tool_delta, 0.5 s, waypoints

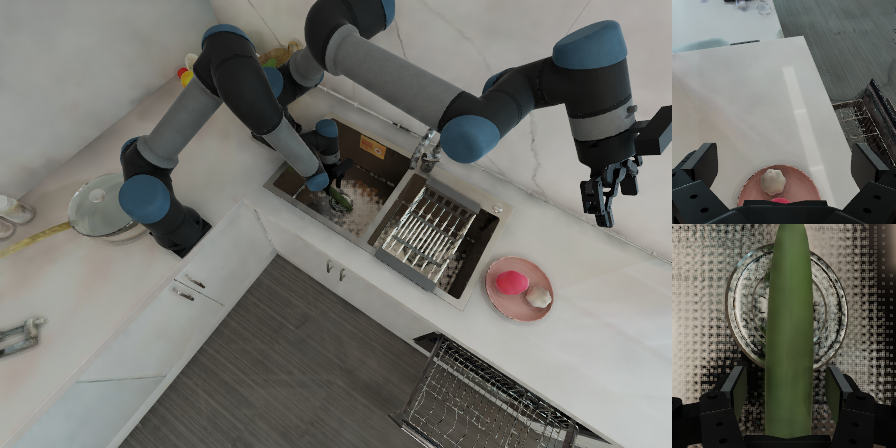R -11 1117 673, 8 95 -29, -69 -16 -71, 50. L 495 481 252, 51 67 -54, -73 0 -69, 85. Camera 947, 0 91 41, 100 0 0

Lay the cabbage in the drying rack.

R526525409501499485504 L500500500500500500499
